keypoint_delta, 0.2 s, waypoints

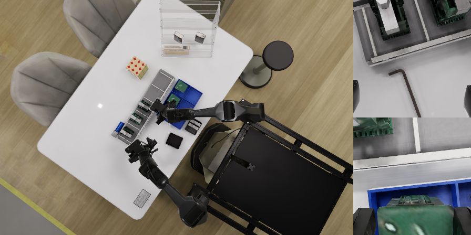R -77 1125 99, -28 94 20, 60 1 80, 56. L -183 1021 -92, -31 88 36, 79 2 62, 79. Camera 1187, 0 100 5, 100 0 0

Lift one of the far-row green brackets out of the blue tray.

R500504503513501518487501484 L499505505508493511503504502
